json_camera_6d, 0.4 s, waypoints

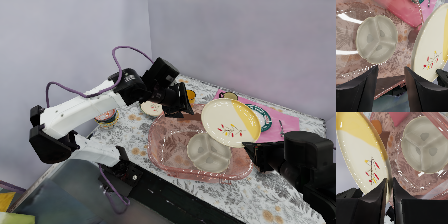R 264 110 507, 6 -21 98, 17 97 20, 7. L 67 2 576, 63 15 76, 77 -29 -58, 42. Camera 726, 1 -64 -77
{"right": {"position": [0.264, 0.110, 0.507], "rotation": [0.983, -0.156, -0.096, 0.172, 0.965, 0.197], "gripper": 0.007}, "left": {"position": [0.067, 0.002, 0.576], "rotation": [-0.134, -0.947, 0.292, 0.765, -0.286, -0.577], "gripper": 0.042}}

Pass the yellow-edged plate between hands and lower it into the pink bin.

{"right": {"position": [0.249, 0.134, 0.529], "rotation": [0.976, -0.195, -0.098, 0.205, 0.973, 0.106], "gripper": 0.000}, "left": {"position": [0.058, 0.009, 0.578], "rotation": [-0.081, -0.949, 0.304, 0.791, -0.247, -0.559], "gripper": 0.043}}
